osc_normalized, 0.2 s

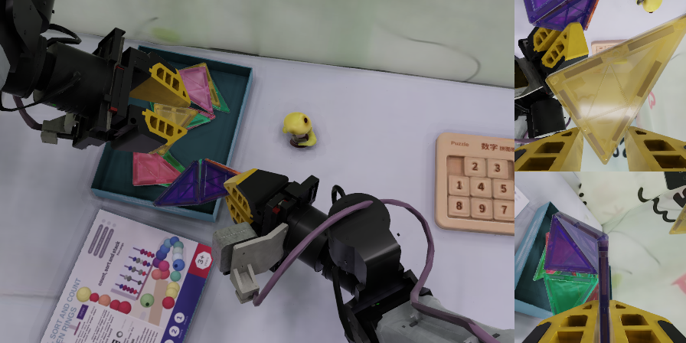R 294 51 120, 49 84 -22, 47 -4 88, 5. L 324 110 237, 5 -81 -59, 100 3 3, 27. Camera 56 -2 817, 35 4 -94, 11 -99 0

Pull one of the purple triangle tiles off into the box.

[-0.073, -0.067, -0.002, 0.139, 0.157, -0.261, 1.00, 0.051, 0.139, -0.108, 0.202, -0.020, -0.043, 0.73]
